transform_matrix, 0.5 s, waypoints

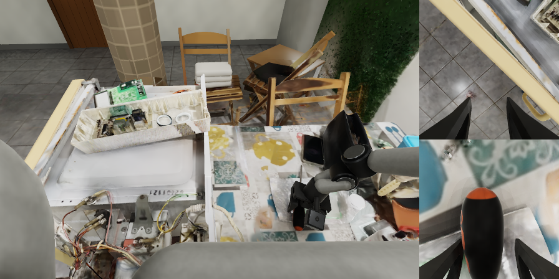R 348 -223 24, -14 21 -97, 37 92 15, 51. L 415 483 430, 27 -21 -94, -62 -78 0, 36. Base. Camera 66 58 649, 69 -1 -72, -1 -100 1
right matrix: -0.919 0.367 -0.142 0.348 0.334 0.918 0.213 -0.223 0.209 0.148 -0.967 0.024; gripper: 0.051
left matrix: 0.737 -0.621 0.266 0.415 -0.586 -0.784 -0.206 0.483 0.336 -0.003 -0.942 0.430; gripper: 0.036
base: 0.000 0.000 0.000

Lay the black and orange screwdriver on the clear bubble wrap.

right matrix: -0.919 0.372 -0.134 0.350 0.340 0.916 0.212 -0.225 0.202 0.150 -0.968 0.038; gripper: 0.053
left matrix: 0.737 -0.621 0.266 0.415 -0.586 -0.784 -0.205 0.483 0.336 -0.005 -0.942 0.430
